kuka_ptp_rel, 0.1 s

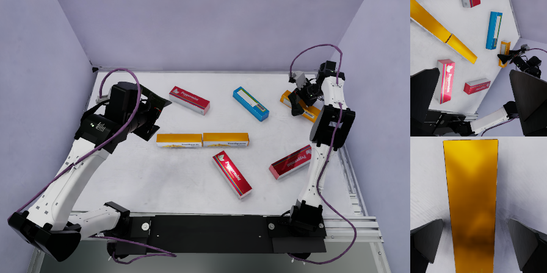R joints -17 151 137 -63 -27 -60, 533 -419 24, 34 38 -86, 73 -68 -1, 91. L joints -26 65 76 -51 -7 -79, 286 149 318, 74 -20 -65, 50 -48 72, 91. Camera -160 6 960, 49 1 -87, 0 -100 -1

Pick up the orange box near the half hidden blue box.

R: PTP_REL {A1 0.09, A2 0.30, A3 0.48, A4 -0.33, A5 0.21, A6 0.05}
R: GRIP(84.9)
L: GRIP(85.9)
